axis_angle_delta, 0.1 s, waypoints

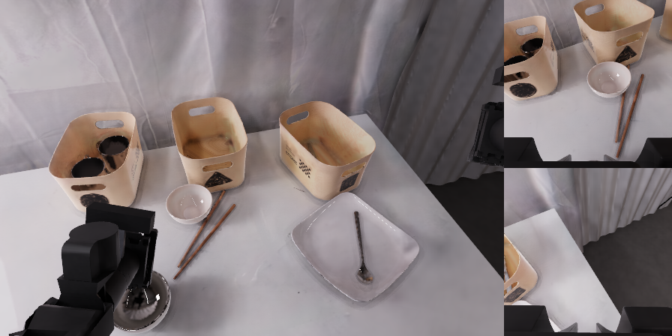R 299 -472 259, 63 -38 -67, -52 -85 -1, 21. L 337 183 141, 83 -22 -51, -35 -92 -16, 38. Camera -24 63 703, 67 -19 -72, -27 -96 0

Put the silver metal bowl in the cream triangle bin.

right position: 0.1 0.0 0.0; rotation: 0.16 0.36 0.92 0.8; gripper: 2.2
left position: -3.7 -0.6 -0.9; rotation: 0.11 -0.13 0.99 1.2; gripper: 3.8
